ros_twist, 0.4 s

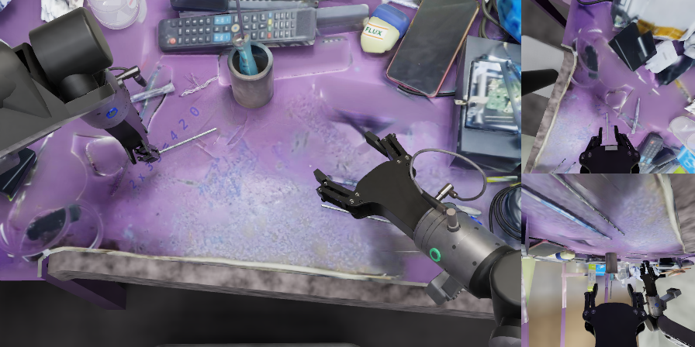R 393 -104 134, 69 52 -50, -60 80 0, 69. L 446 149 57, 7 -15 -99, 92 40 0, 28. Camera 151 9 851, 30 -1 -95, -1 -100 1

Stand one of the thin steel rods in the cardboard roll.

right_twist: {linear: {x: 0.000, y: 0.000, z: 0.000}, angular: {x: 0.00, y: 0.00, z: 0.00}}
right_gripper: {position: 0.070}
left_twist: {linear: {x: -0.006, y: 0.005, z: -0.032}, angular: {x: 0.00, y: 0.00, z: 0.00}}
left_gripper: {position: 0.027}
